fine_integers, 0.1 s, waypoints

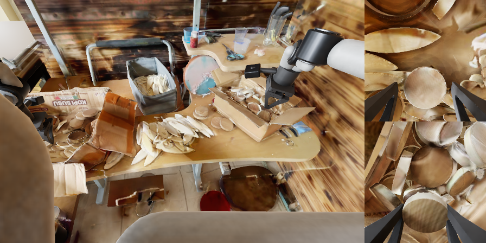R 527 -226 111, 13 6 -99, 94 -34 10, 46. L 405 491 40, 0 3 -100, 21 -98 -3, 63. Base. Camera 65 61 483, 70 -1 -71, 0 -100 1
52653,-22639,11127,25417,17924,2269,4642,40486,49133,4034,-30963,-3315,-43,6275,0,0,0

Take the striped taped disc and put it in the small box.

52549,-22474,10808,25430,17977,2235,5424,40485,49049,3762,-30984,-3262,196,2312,-15,12,-3
